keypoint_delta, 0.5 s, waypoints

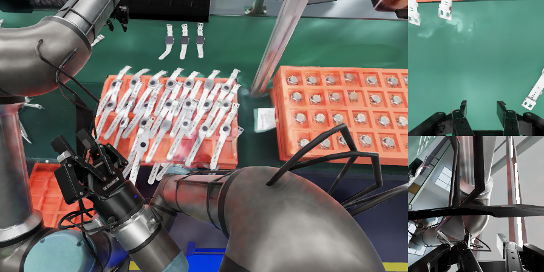R -233 338 138, -54 -43 72, -19 -77 -61, 48. L -367 633 760, 0 100 1, -100 -1 9, 52. Camera 710, -1 92 39, 100 1 0

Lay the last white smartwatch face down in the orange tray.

R500500500501504503499497498 L331509464505501503495501495
